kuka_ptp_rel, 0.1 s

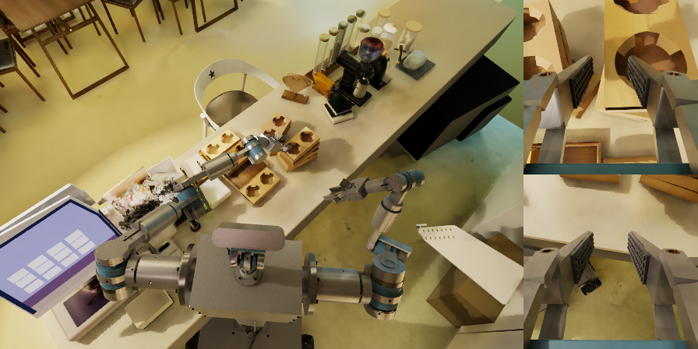R joints 137 -69 -77 -105 53 136 -35, 418 -299 229, 27 42 -87, 83 -55 -1, 38. L joints -145 -113 148 -37 -27 45 -13, 715 -114 144, 50 -47 -73, -68 -73 0, 39. Camera -162 -34 1406, 48 2 -87, 7 -100 2

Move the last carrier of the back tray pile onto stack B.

R: GRIP(40.2)
L: PTP_REL {A1 -0.08, A2 0.45, A3 0.01, A4 -1.48, A5 0.04, A6 1.08, A7 -0.36}
L: GRIP(40.1)
